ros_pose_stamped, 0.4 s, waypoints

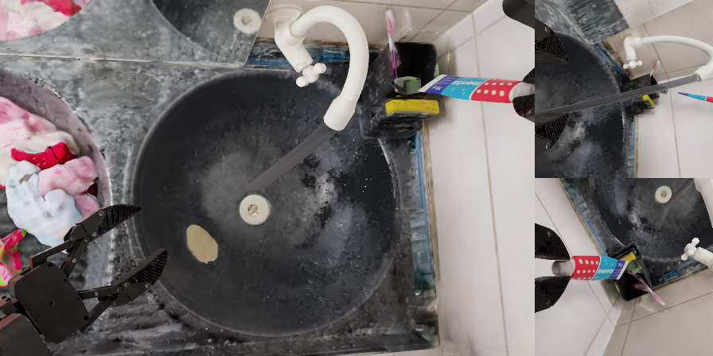R 419 -371 337, 19 -21 -96, 86 -43 26, 18. L 294 26 130, 53 -77 -35, -85 -49 -20, 56. Camera 286 -5 726, 12 -21 -97, -4 -98 20
right_pose: {position: {x: 0.4189, y: -0.3714, z: 0.3372}, orientation: {x: 0.845, y: 0.515, z: 0.026, w: 0.139}}
right_gripper: {position: 0.0178}
left_pose: {position: {x: 0.2943, y: 0.0261, z: 0.1300}, orientation: {x: 0.681, y: -0.460, z: 0.530, w: 0.210}}
left_gripper: {position: 0.0556}

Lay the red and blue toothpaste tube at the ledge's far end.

right_pose: {position: {x: 0.3573, y: -0.2722, z: 0.3260}, orientation: {x: 0.756, y: 0.630, z: 0.084, w: 0.157}}
right_gripper: {position: 0.0000}
left_pose: {position: {x: 0.2943, y: 0.0261, z: 0.1300}, orientation: {x: 0.681, y: -0.459, z: 0.530, w: 0.210}}
left_gripper: {position: 0.0546}
